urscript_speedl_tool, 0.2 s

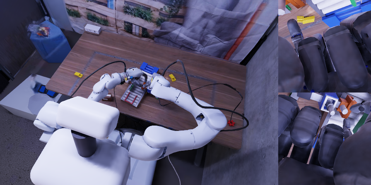R 58 1013 664, -37 93 -2, -64 -27 -72, 62, tips -58 -128 242, -53 -202 242, -19 -136 143, 4 -133 146, 21 -137 140. L 33 1086 724, 31 95 -1, 43 -13 89, 20, tips -79 150 215, -78 179 215, -35 142 113, -14 142 110, 7 145 107. Camera 1221, 0 86 51, 100 0 0

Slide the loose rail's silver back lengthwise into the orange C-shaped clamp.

speedl(in_tool([0.014, -0.029, 0.010, 0.05, 0.10, -0.25]), a=5) # right
rq_move(84) # right
set_thumb([0.000, 0.000, 0.000]) # right
set_index([0.000, 0.000, 0.000]) # right
set_middle([0.000, 0.000, 0.000]) # right
set_ring([0.000, 0.000, 0.000]) # right
set_little([0.000, 0.000, 0.000]) # right
speedl(in_tool([0.000, 0.000, 0.000, 0.00, 0.00, 0.00]), a=5) # left
rq_move(191) # left
set_thumb([0.000, 0.000, 0.000]) # left
set_index([0.000, 0.000, 0.000]) # left
set_middle([0.000, 0.000, 0.000]) # left
set_ring([0.000, 0.000, 0.000]) # left
set_little([0.000, 0.000, 0.000]) # left
